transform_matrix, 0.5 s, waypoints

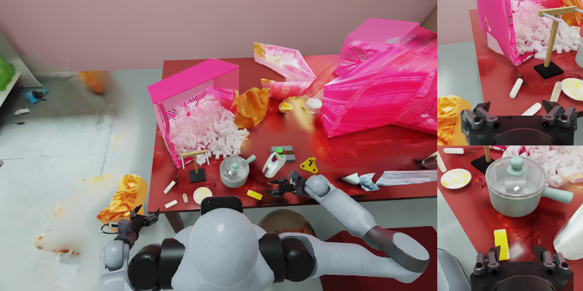R 389 -276 108, 39 49 -78, 81 -59 3, 58. L 301 316 148, 79 -24 -56, -26 -96 3, 90. Camera -115 19 1256, 56 -4 -83, -6 -100 0
right matrix: 0.443 0.808 0.388 0.389 0.643 -0.588 0.490 -0.276 0.625 0.033 -0.780 0.108; gripper: 0.058
left matrix: 0.547 -0.265 0.794 0.301 -0.123 -0.964 -0.237 0.316 0.828 0.032 -0.559 0.148; gripper: 0.090

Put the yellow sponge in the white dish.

right matrix: 0.393 0.878 0.272 0.377 0.721 -0.478 0.501 -0.245 0.571 -0.001 -0.821 0.054; gripper: 0.052
